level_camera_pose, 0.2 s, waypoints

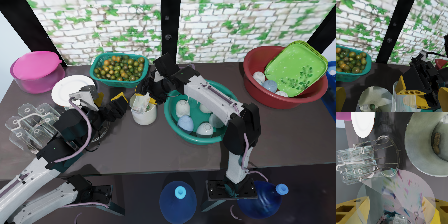R -100 615 480, -72 68 14, 69 73 -2, 53. L -199 512 403, 32 4 95, 89 -36 -29, 93. Camera 854, 0 84 55, 100 0 0
R475654370428568514569573498053 L450628351532504595589464471093

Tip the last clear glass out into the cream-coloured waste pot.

R475652370427567514567574499012 L450628351532504595589464472094
